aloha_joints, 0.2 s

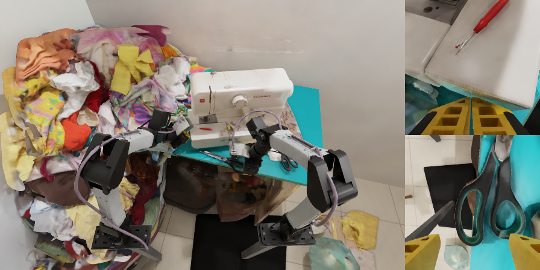R joints 19 93 60 -52 -11 -61, 270 -180 62, 3 23 -97, 99 -17 -1, 64. L joints -20 108 62 -2 32 30, 404 72 70, 35 -69 -63, -89 -46 0, 0. Camera -140 27 888, 56 -2 -83, -2 -100 2
[-0.348, 1.893, 1.087, -0.035, 0.566, 0.526, 0.00, 0.333, 1.623, 1.053, -0.899, -0.200, -1.056, 0.68]

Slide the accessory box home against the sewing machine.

[-0.305, 1.837, 1.040, -0.066, 0.620, 0.566, 0.00, 0.369, 1.584, 1.002, -0.854, -0.098, -1.053, 0.68]
